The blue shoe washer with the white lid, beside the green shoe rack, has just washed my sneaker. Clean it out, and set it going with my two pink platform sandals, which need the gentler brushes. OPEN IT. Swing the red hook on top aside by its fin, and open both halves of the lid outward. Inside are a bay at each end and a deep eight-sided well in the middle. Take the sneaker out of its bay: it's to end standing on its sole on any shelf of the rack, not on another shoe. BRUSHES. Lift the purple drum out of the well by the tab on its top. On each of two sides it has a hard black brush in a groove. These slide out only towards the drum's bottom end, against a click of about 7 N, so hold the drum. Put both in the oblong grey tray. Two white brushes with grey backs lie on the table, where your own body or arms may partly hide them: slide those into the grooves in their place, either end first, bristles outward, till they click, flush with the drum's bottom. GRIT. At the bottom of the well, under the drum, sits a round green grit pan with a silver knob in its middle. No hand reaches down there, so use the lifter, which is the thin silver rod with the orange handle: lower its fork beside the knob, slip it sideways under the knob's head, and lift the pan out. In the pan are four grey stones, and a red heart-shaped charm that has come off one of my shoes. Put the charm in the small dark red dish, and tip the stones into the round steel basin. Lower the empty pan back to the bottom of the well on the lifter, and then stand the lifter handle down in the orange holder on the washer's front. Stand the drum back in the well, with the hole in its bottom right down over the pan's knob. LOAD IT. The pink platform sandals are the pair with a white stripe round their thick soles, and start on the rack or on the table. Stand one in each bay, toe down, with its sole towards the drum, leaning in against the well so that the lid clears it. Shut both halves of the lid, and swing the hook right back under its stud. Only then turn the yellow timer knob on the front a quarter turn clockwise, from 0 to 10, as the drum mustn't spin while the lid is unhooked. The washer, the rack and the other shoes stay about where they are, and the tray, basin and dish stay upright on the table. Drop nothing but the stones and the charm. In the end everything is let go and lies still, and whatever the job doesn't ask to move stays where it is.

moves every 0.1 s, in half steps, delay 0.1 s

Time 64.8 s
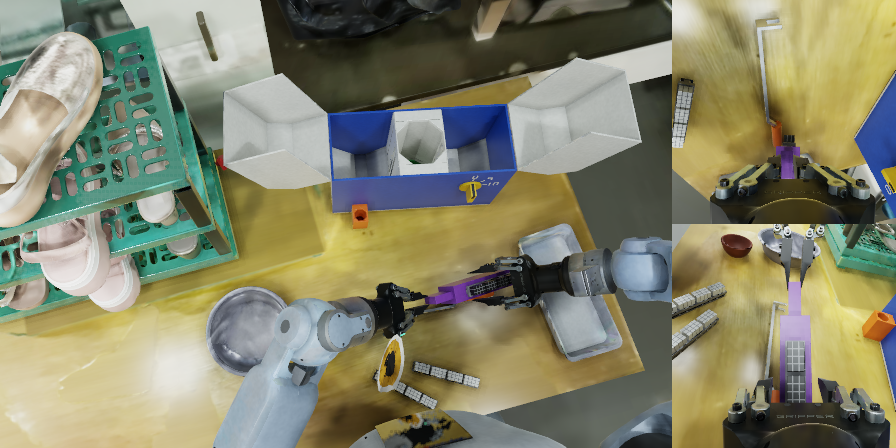C574 R565779299425567501478473594050e655648273 L543766290567570522486483597014e453737195

R496512501
R496512499
R498506499
hold
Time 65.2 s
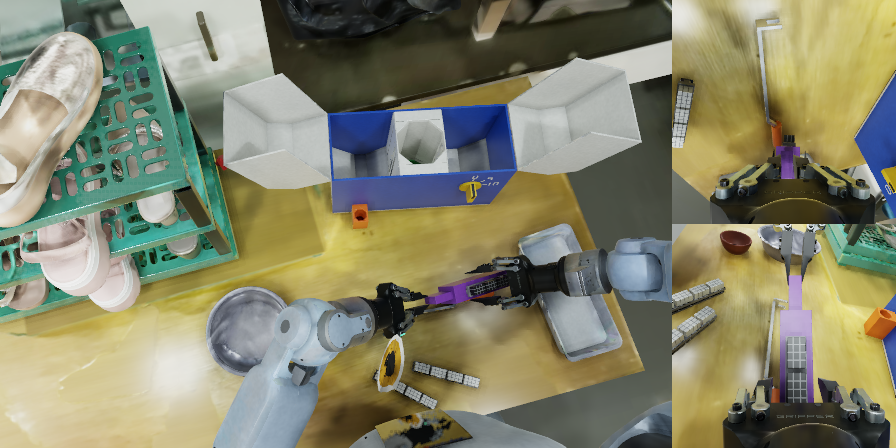C574 R565781299426567501478474594050e655649274 L543766290567570522486483597014e453737195

hold
hold
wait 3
R499500498499500502460
R501500498499500502460
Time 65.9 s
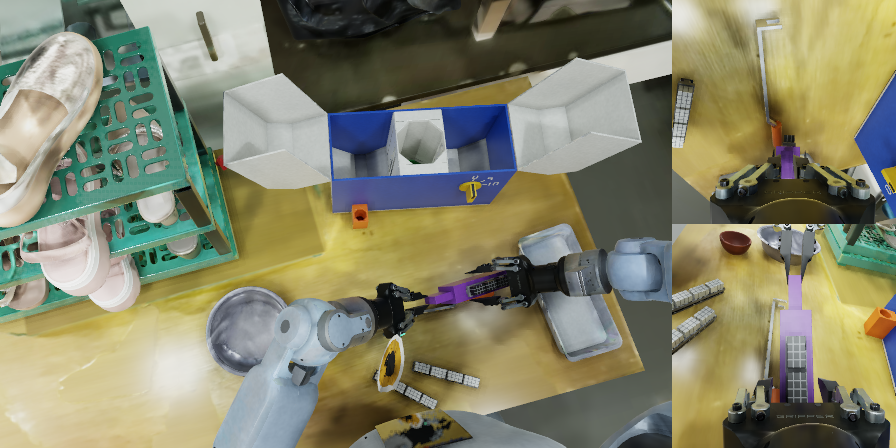C574 R564780299425566501478474594039e654650274 L543766290567570522486483597014e453737195

R502500501500500500462
R500502500500500500469
R500502500500500500469
R502500501501500498469
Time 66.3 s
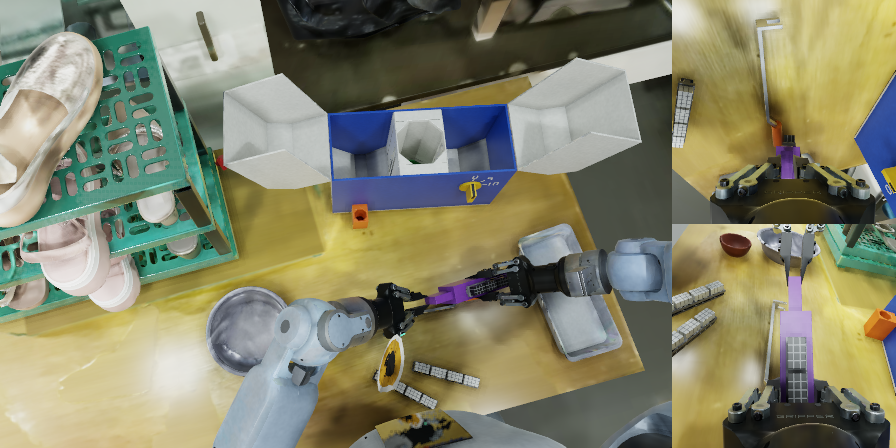C574 R564780299425566501478474594032e654650274 L543766290567570522486483597014e453737195

hold
hold
hold
hold
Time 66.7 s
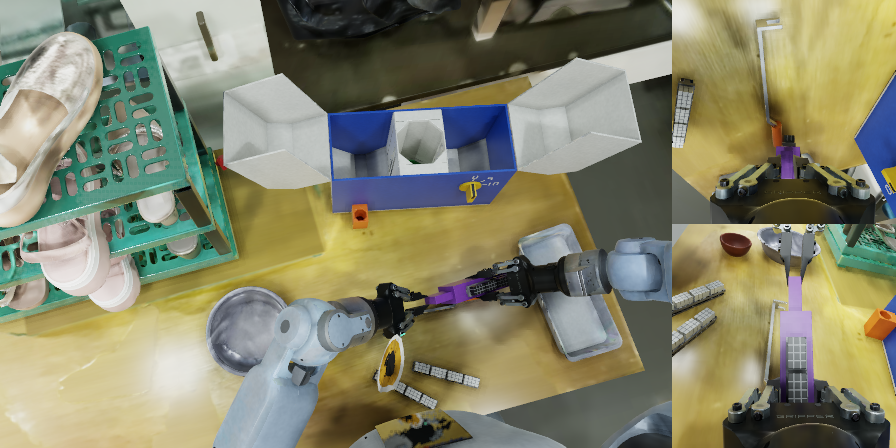C574 R564780299425566501478474594032e654650274 L543766290567570522486483597014e453737195

L500502500500500500540
L500502500500500500540
L500502500500500500537
L500502500500500500518
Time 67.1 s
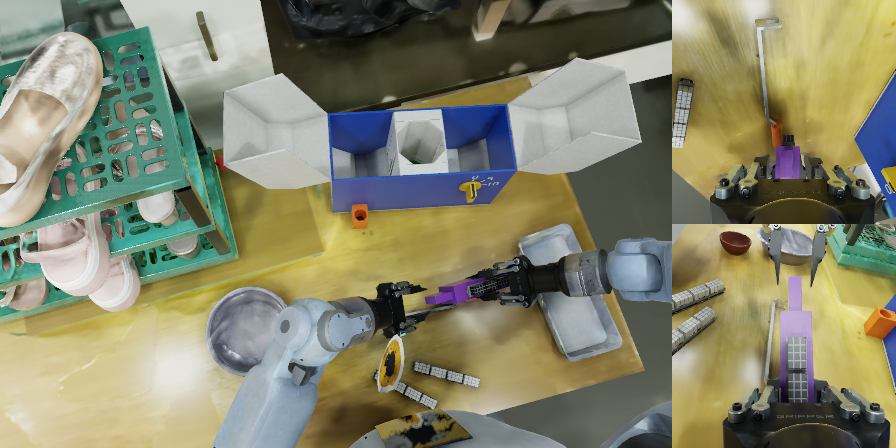C574 R565780299425566501478474594032e654650274 L543766290568570522486482597051e453737195

L500502500500500500506
hold
hold
hold
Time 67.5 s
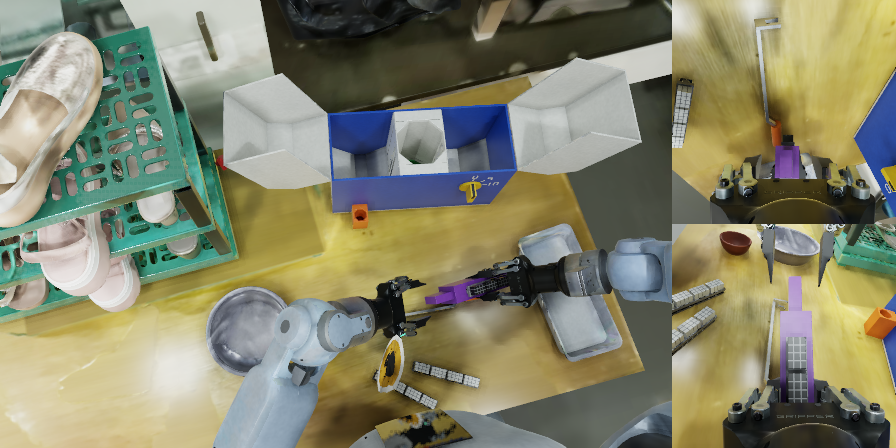C574 R565780299425566501478474594032e654650274 L543766290568570523486482597056e451737195

hold
L479478494502502501500
L460456488505504504500
L458456494507502504500
L469472499517510507500
L471484500525518514500
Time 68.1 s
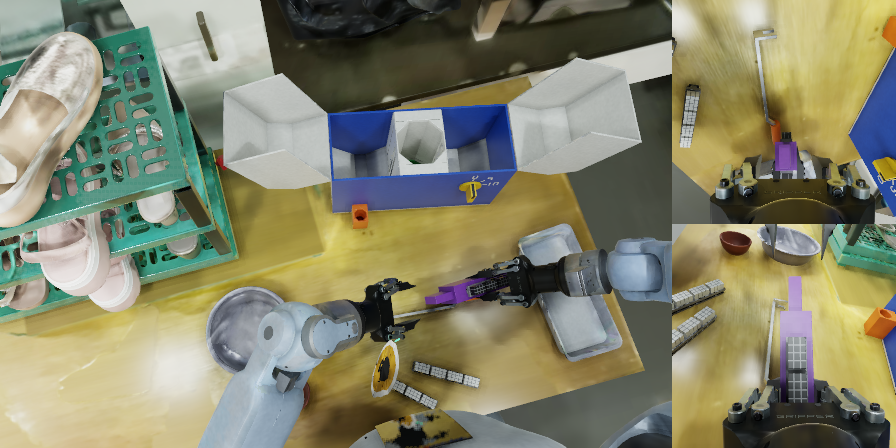C574 R565780299425566501478474594032e654650274 L537760288567571523491476597056e446735194

L468490501529520515500
L473492500530520513500
Re507508490 L475504499531516509500
Re508508488 L482508497534514504500
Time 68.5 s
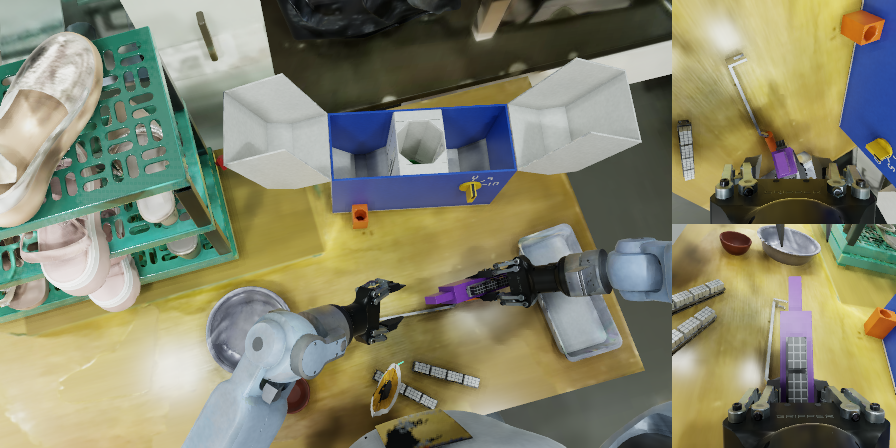C574 R565780299425566501478474594032e655650274 L531758290564570531507454589056e438730189

L484518491534512499500
L484520489534510498500
L483526489532508497500
L483528487533508495500
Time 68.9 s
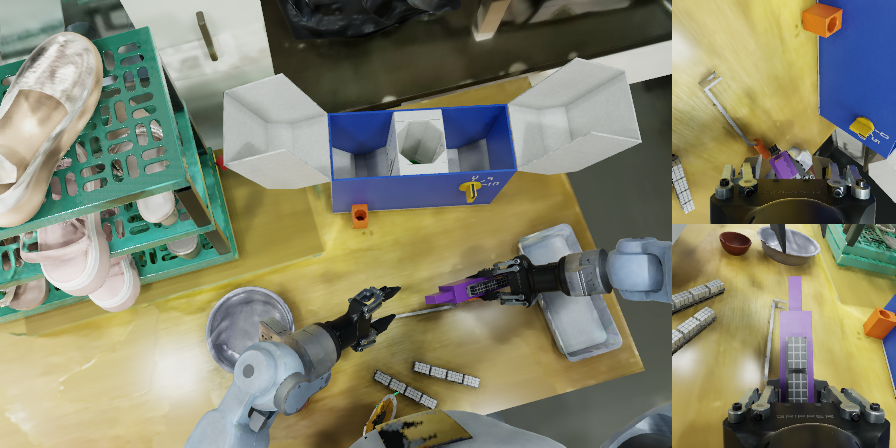C574 R565780299425566501478473594032e656650272 L529760289568558544512432572056e432723177

L481528486533508495500
L480530484531508495500
R496476499495502490490 L480528484531508493500e498476458
R490450497489504480490 L478528483531506493500e499480468
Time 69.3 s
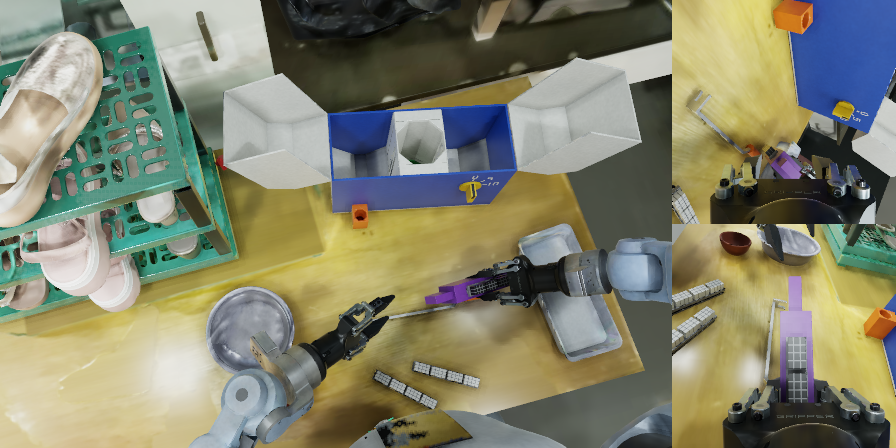C574 R566781298429570500477477595032e657650271 L526763287575541552512414550056e428717168

R459444492488506478490e527492445 L475526480531508495500
R439460480487506473490e500488500 L471524477531510495500
R430476461487504475490 L469516476525512495500
R432486455489502480490 L468512476518512497500e453472524
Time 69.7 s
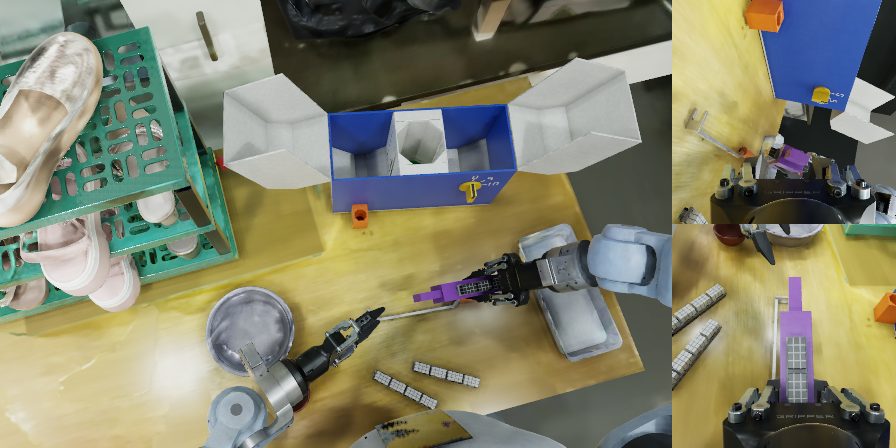C574 R558774295444583496480491598032e658647268 L521765283581524554509404528056e426713165

R444494456491502483490 L472502483517510499500e449470533
R463498464493500489490 L481506488510510501500
R471492473495500490490 L484502489509508498500
R477490479495502488490 L482498490511508499500
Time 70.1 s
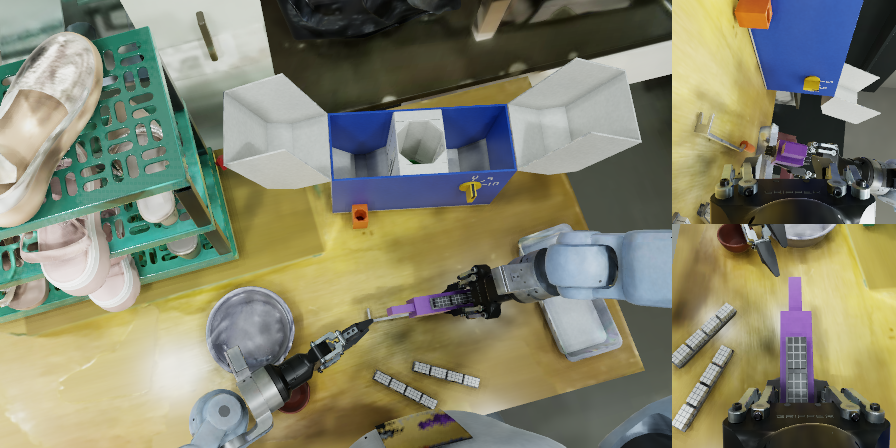C574 R551774289454589493482499598032e651644279 L517764280584517551509402518056e419709170

R473484479496502493490 L484500489508506500500e467478528
R480490482496502493490 L487498494506506500500e464476531
R484492483498500493490 L490502491506506502500
R487492488497500495490 L493500496506504502500
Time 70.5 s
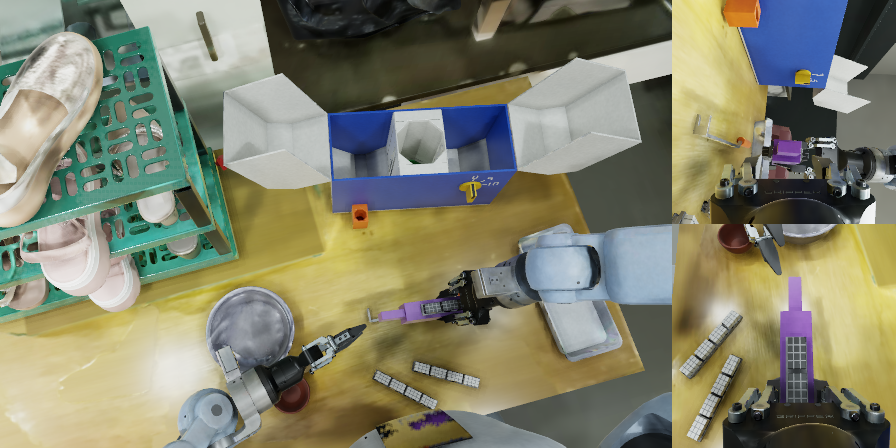C574 R547771286459591492483501599032e647643284 L514764278587514548509401512056e415706173

R489494488 L493500494
R490496491499502496490 L493500496504504499500e481486522
R491496489497502495490e474484524 L493500496504504499500e477484527
R487492488497500497490e471480527 L492502498504504501500
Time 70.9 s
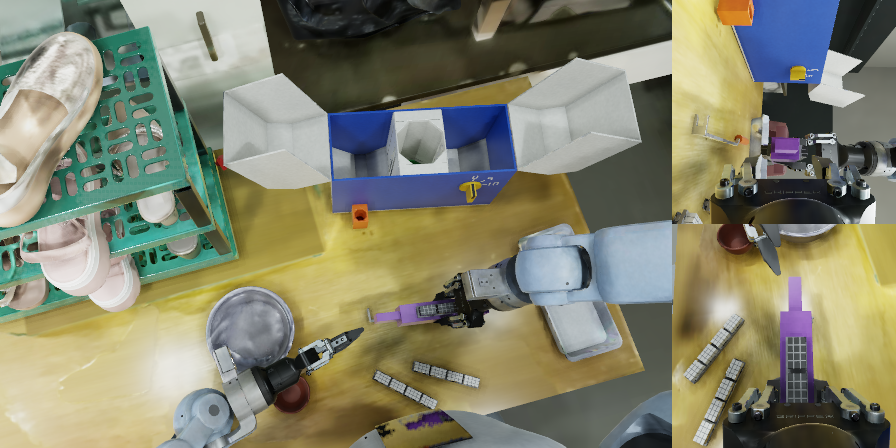C574 R545771284462592490485504599032e644642286 L513764277588512546509401509056e413705175

R493494496 L497500497
R499498498
hold
hold
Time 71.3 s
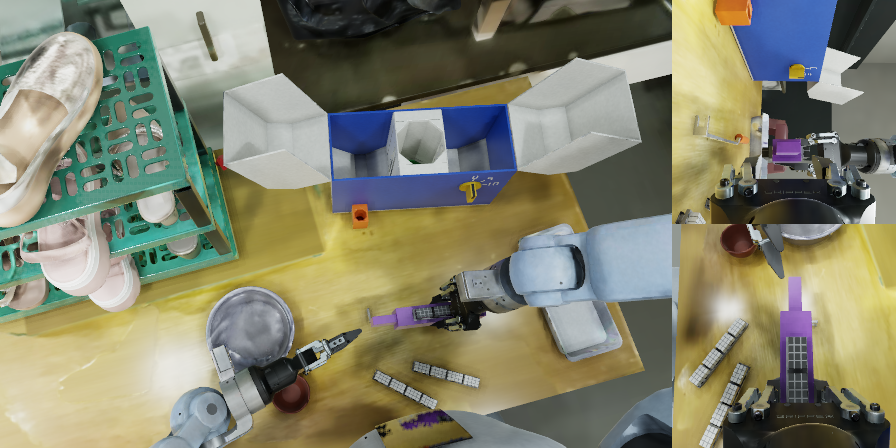C574 R544770284463592490485505599032e641640289 L513763277588511546508401508056e412705177

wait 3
L520500510
L539500518
L544496519
L528494510
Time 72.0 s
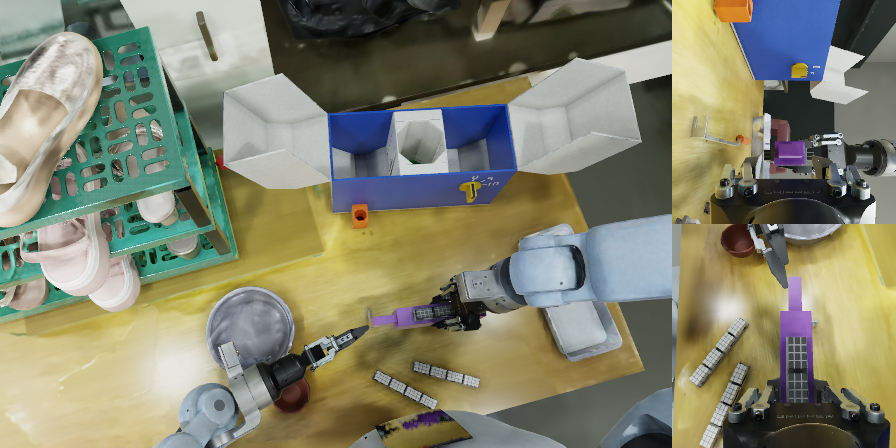C574 R544770284463592490485504599032e641640289 L518764279588512546509401508056e413707178

L522496511e499506518
L522500511e498506522
L522500509
L518500510
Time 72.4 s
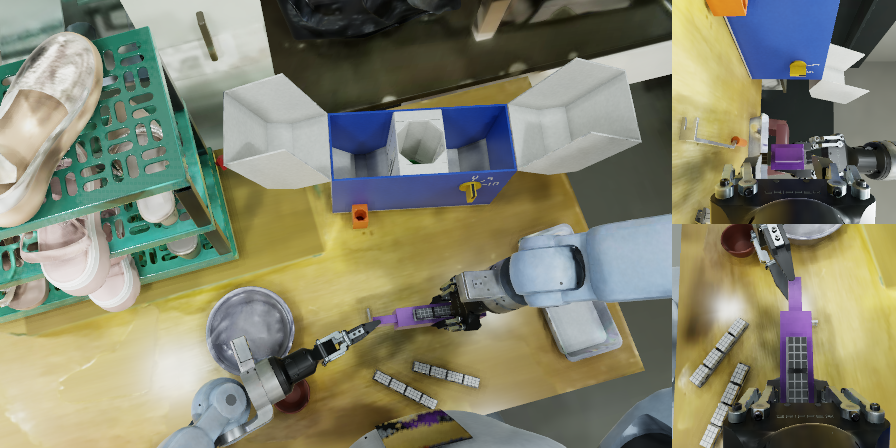C574 R544770284463592490485504599032e641640289 L522764281588512546509401507056e414709181

L514500508
L512500508
L513502506e497502516
L512502508e495500517
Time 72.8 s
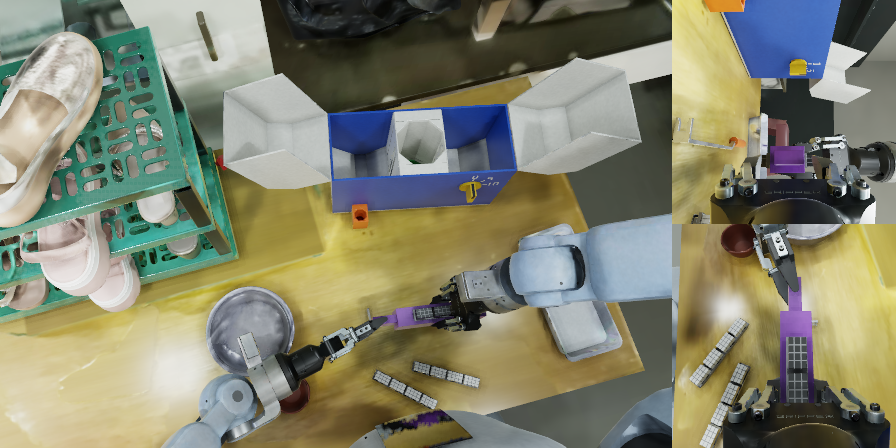C574 R544770284463592490485504599032e641640289 L525764282588511546509401507056e415711182

L512502503
L507500504
L506500502
L501498502
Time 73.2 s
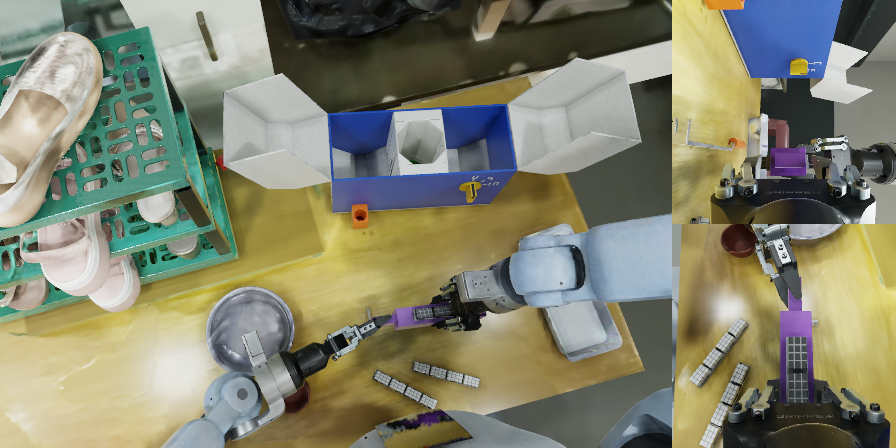C574 R544770284463592490485504599032e641640289 L526764283588511546509401507056e415711184

hold
hold
L502500501498500499460
L502500501498500499460
L502498501500500500460
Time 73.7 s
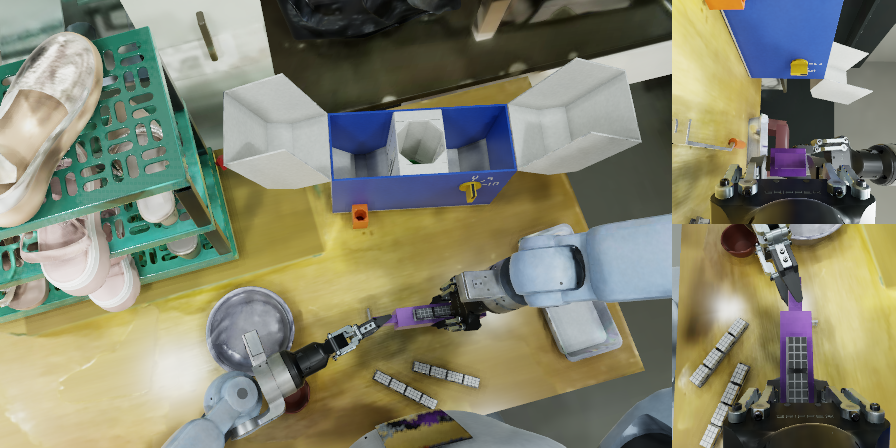C574 R544770284463592490485504599032e641640289 L526764283588511546509401508030e415711184

L500500500500500500472
L500500500500500500471
L500500500500500500471
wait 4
R498500499500500500515
R498500499500500500515
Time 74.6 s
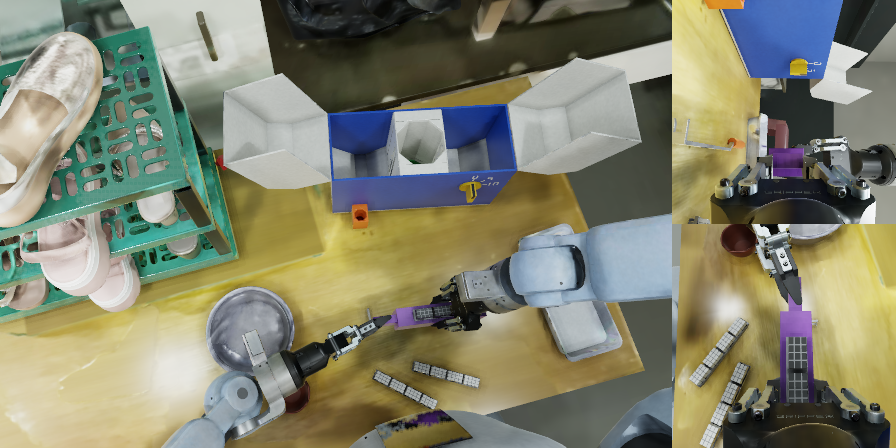C574 R544770284463592490485504599033e641640289 L526764283588511546509401508030e415711184

R500500500500500500513
R502502501501500498505 L504494501
L504494501
L502494501
